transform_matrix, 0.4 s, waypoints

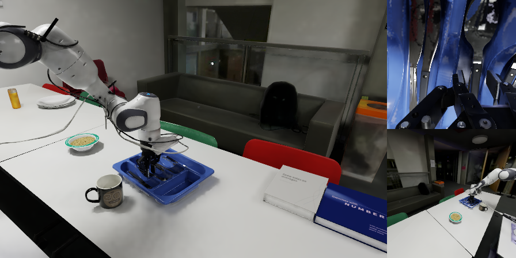R 611 -208 25, -3 2 -100, -100 -4 3, 36. Camera -8 -841 624, 76 51 -41, 57 -82 2
matrix: 0.039 -0.999 -0.029 0.611 -0.999 -0.039 0.018 -0.208 -0.019 0.028 -0.999 0.025; gripper: 0.036

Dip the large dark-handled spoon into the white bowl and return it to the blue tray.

matrix: 0.030 -1.000 -0.005 0.610 -1.000 -0.030 0.003 -0.208 -0.003 0.005 -1.000 0.023
